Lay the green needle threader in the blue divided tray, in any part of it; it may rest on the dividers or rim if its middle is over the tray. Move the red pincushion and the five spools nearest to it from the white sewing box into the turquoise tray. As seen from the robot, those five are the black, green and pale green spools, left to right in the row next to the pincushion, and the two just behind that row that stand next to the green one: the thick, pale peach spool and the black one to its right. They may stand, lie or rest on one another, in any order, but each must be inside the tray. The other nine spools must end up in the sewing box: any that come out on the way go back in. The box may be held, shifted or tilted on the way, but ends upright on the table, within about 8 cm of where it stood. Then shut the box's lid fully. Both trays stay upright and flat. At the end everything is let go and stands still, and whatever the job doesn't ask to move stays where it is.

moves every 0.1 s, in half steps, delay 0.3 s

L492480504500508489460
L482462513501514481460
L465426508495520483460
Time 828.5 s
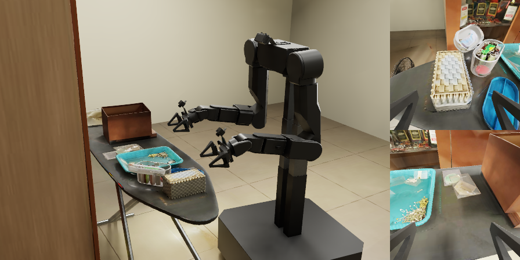C519 R472676751412536470468502595099e583674801 L513672643411532468465498594099e630674675

L454418515496524482472
L439444516495524479488
L425472519495524479500
L448496515499516485500
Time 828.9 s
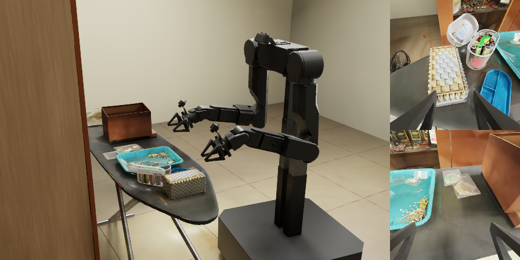C519 R472676751412536470468502595099e583674801 L511668644416549477475501597044e623673668

L452518510500512483500
L446532514500516477500
L433522514499516480500
L433516509499516480500
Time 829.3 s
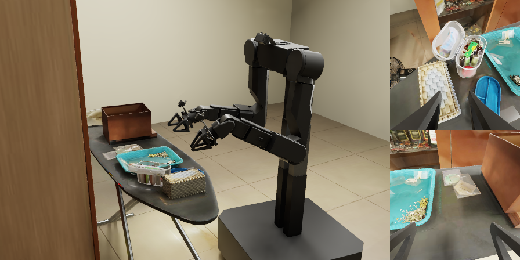C519 R472676751412536470468502595099e583674801 L500662647420558487488505599036e607670659

L434530516501518475500
L438528513498514476500
L435524514499514478500
L433530520500518477500
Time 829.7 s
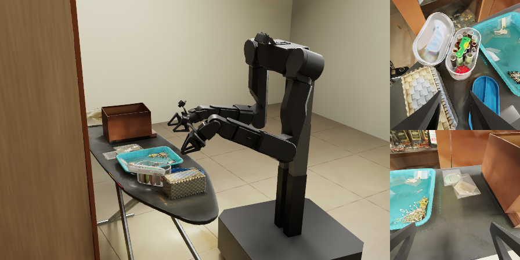C519 R472676751412536470468502595099e583674801 L488667650428569496500505600036e595665654

L437528521502516477500
L436526523503518475500
L436532523502520473500
L447526517500514477500
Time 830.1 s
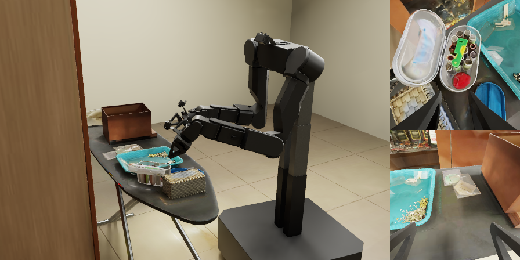C519 R472676751412536470468502595099e583674801 L476671650439579502510506599036e581658650

L456524516500510483500
L464528517500508487500
L467526513500506487500
L474516514499506491500
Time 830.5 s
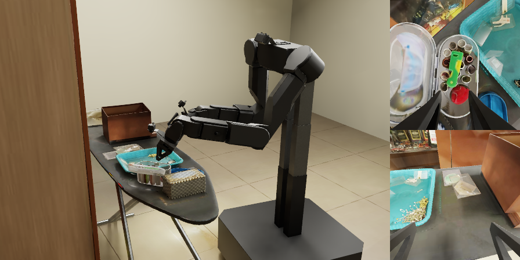C519 R472676751412536470468502595099e583674801 L465674652450586508521503598036e567647648

L478514509498506493500
L482514508498506493500
L484512509496504492500
L483508511498504495500
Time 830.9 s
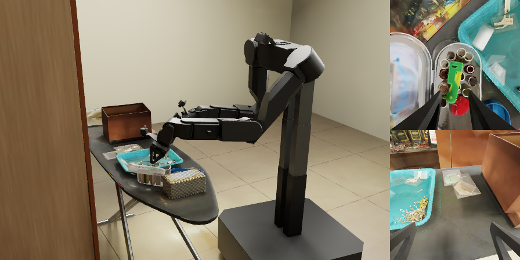C519 R472676751412536470468502595099e583674801 L460678653455589511524500597036e559641648

L484506513498506495500
L486508510498506495500
L486506508498504495500
L493504508498504495500
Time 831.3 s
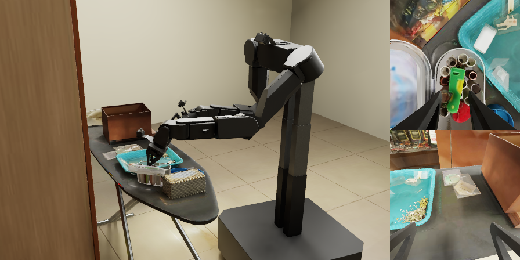C519 R472676751412536470468502595099e583674801 L457680653458590512526499597036e555637648

L496500511
L498500512
L496498511
L496498511
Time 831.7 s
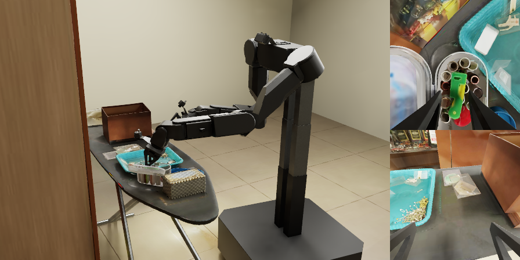C519 R472676751412536470468502595099e583674801 L455681653460591512527499596036e553633648

L496498511
L497498509
L497498503
L500498500
hold
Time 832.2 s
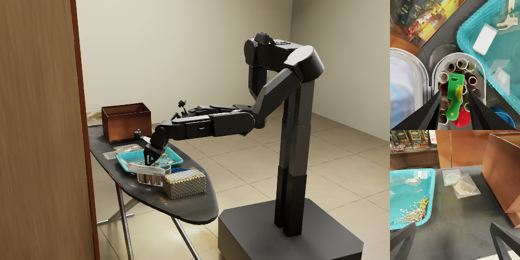C519 R472676751412536470468502595099e583674801 L455682654460591512528499596036e552633649

hold
L501504503500494500500
L505510504500490500500
L505514508
L508524512
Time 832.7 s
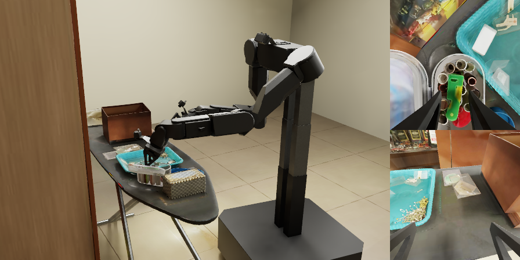C519 R472676751412536470468502595099e583674801 L455681654461591512527499596036e552633649

L511530506
L509530503
L512534502
L512532502
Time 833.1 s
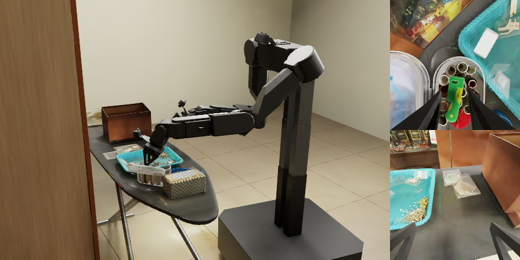C519 R472676751412536470468502595099e583674801 L454681655459591510525501597036e552633650

L512524502500498496495
L511520504500500496495
L509516505501500498494
L509516503501500498494
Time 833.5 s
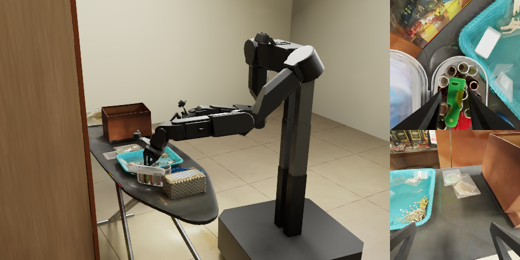C519 R472676751412536470468502595099e583674801 L454683654459590510524500597035e552633650

L509516505501500498494
L509518503501500496494
L509516505501500496494
L506510502501500498495
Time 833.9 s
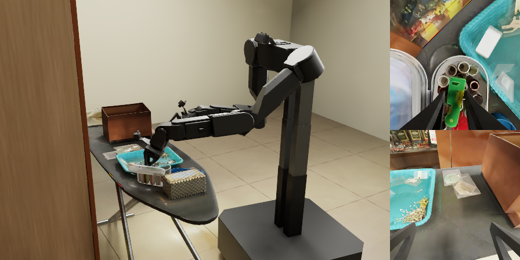C519 R472676751412536470468502595099e583674801 L454684654459591509524501597026e552633650

L503506503
L504508501
L504506501
L504506501
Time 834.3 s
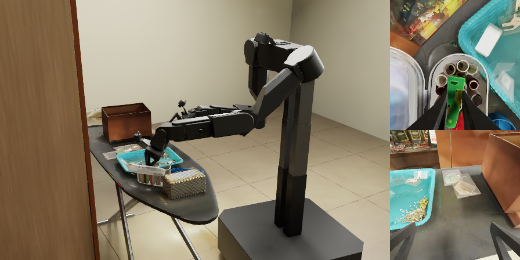C519 R472676751412536470468502595099e583674801 L454685655460591510524500597018e552634650

L500500500
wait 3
L500482500499500502500
L500464500499500504500
L501450503500500511500
L502436501501498515500
L523446506500496517500
L545464510499494519500
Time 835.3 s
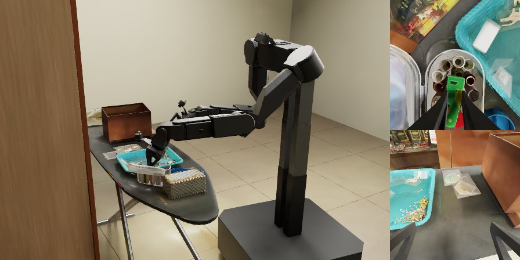C519 R472676751412536470468502595099e583674801 L456684656462592509525501597018e554636651

L547480507500496517500
L547480505499496515500
L548468503498492518500
L557466508499494521500
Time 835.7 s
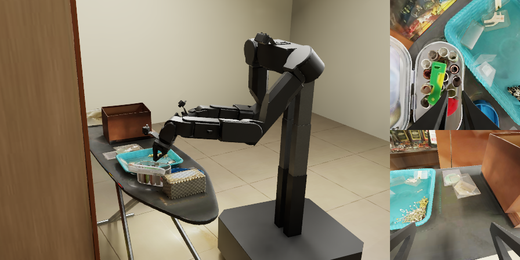C519 R472676751412536470468502595099e583674801 L463680661456589509524502597018e562647653

L566484512498494518500
L564484507498492518500
L559482507498494518500e573534499
L541502498498496506500e544516491
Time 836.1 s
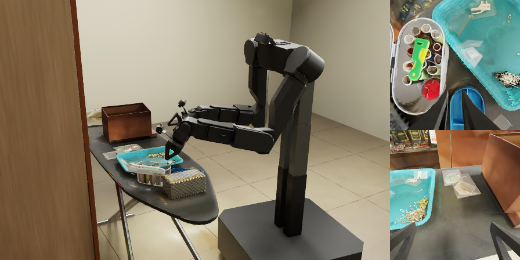C519 R472676751412536470468502595099e583674801 L475681666450586508520503598018e576658656

L527522495496500492500
L512526496500498489500
L506518496500498494500
L503520492501500492500
